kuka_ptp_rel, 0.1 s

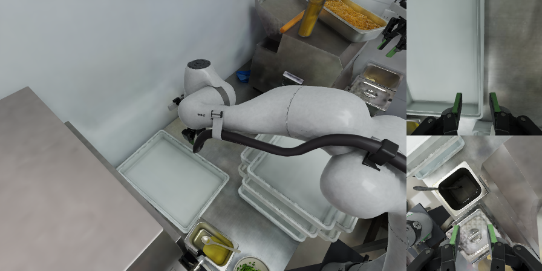R joints 58 -80 -41 -136 -38 80 -23, 320 -390 434, 15 21 -97, 82 -57 0, 45. L joints -8 35 4 -83 4 117 -8, 708 271 185, -1 10 -100, 6 -99 -10, 45. Camera 352 625 910, 38 -43 -82, -75 -66 0

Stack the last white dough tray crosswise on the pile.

R: GRIP(45.4)
L: PTP_REL {A1 -1.02, A2 1.73, A3 0.61, A4 1.35, A5 1.43, A6 -0.09, A7 -1.43}
L: GRIP(45.4)
